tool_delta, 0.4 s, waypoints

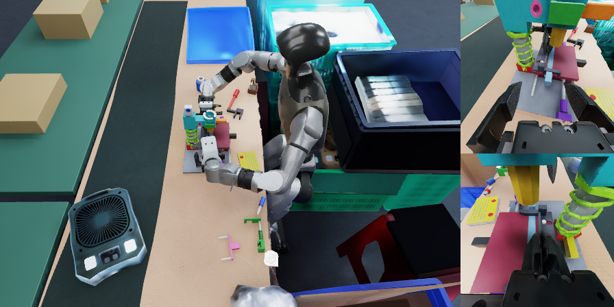R -87 888 799, -1 50 -87, -100 -1 0, 4. L -77 861 681, -19 49 85, 98 1 22, 69. Camera 948, 0 79 61, 100 0 0

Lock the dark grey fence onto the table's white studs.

R498498502503500500513 L500500500500500500501
